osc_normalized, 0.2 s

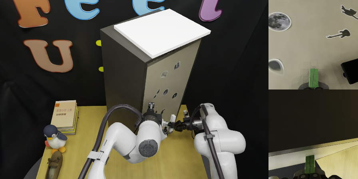R 547 -159 208, 3 95 -30, 2 -30 -95, 0. L 389 45 635, 89 -16 -43, -42 8 -90, 0. Camera -246 191 1418, 70 -6 -71, -4 -100 4

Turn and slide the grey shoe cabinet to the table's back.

[0.011, 0.009, 0.000, 0.002, -0.006, -0.001, 0.99, 0.013, 0.007, 0.001, 0.000, 0.000, 0.000, 0.99]
